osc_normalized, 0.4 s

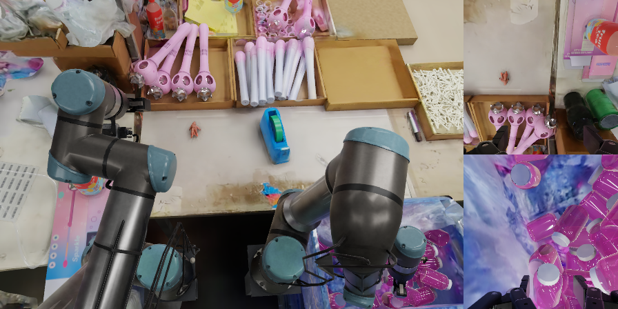R -68 -564 24, -28 -26 -92, 94 -28 -20, 57. L 371 238 429, 48 2 -88, -1 100 2, 88. Camera -120 12 1146, 43 -5 -90, -6 -100 3

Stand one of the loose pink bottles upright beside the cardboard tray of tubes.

[-0.040, -0.040, -0.129, 0.000, 0.000, 0.000, -0.27, 0.000, 0.000, 0.000, 0.000, 0.000, 0.000, -1.00]
